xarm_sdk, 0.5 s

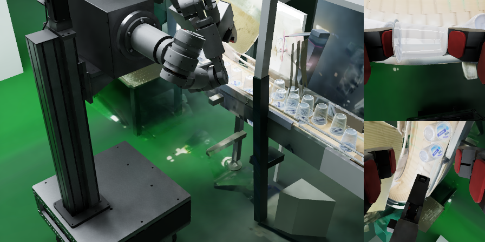R 584 -101 202, 56 31 -77, -76 -19 -63, 106. L 653 89 91, 48 -8 -87, -17 -99 0, 55. Base. Head 0 41. Camera -695 -1309 1121, 52 61 -59, 76 -65 0
right.set_servo_cartesian([583.7, -101.3, 201.7, -140.9, 7.1, -70.0])
right.set_gripper_position(850)
left.set_servo_cartesian([652.8, 89.1, 91.1, -179.9, -29.1, -9.7])
left.set_gripper_position(440)
base.move(0.0, 0.0, 0.0)
head.move(0.0, 41.1)

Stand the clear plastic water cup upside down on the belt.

right.set_servo_cartesian([586.0, -84.8, 208.0, -142.2, 9.3, -69.3])
left.set_servo_cartesian([647.5, 85.6, 104.5, -183.2, -29.8, -7.2])
left.set_gripper_position(352)
base.move(0.0, 0.0, -0.1)
